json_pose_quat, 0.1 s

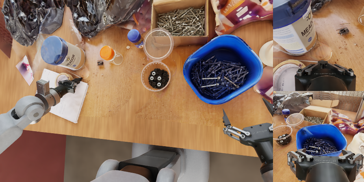R 303 -325 167, 78 25 -58, 32 -95 2, 102. L 413 368 9, 53 -10 -84, -32 -95 -8, 0. Camera 295 -206 732, 7 34 -94, 3 -94 -34
{"right": {"position": [0.303, -0.325, 0.167], "rotation": [0.067, -0.877, -0.146, -0.453], "gripper": 0.102}, "left": {"position": [0.413, 0.368, 0.009], "rotation": [0.006, 0.946, -0.166, 0.279], "gripper": 0.000}}

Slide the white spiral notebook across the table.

{"left": {"position": [0.407, 0.369, 0.006], "rotation": [0.007, 0.947, -0.165, 0.276]}}
